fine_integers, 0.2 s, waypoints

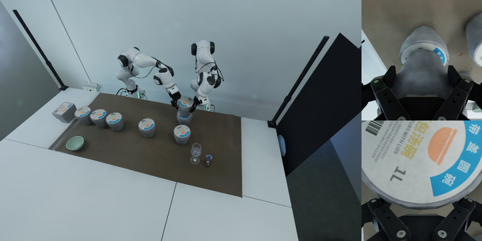R 361 258 218, 3 38 -93, 100 -8 0, 88. L 371 374 217, -7 -36 -93, 99 -11 -3, 88. Camera 1379 522 1171, -66 -16 -74, -24 97 0
36065,25776,21835,-20957,-19303,-4092,8760,37057,37416,21659,21444,19241,-4354,8760

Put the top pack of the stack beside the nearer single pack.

36286,26134,25007,-20955,-19149,-4158,8760,37214,36249,25194,21078,19062,-4350,8760
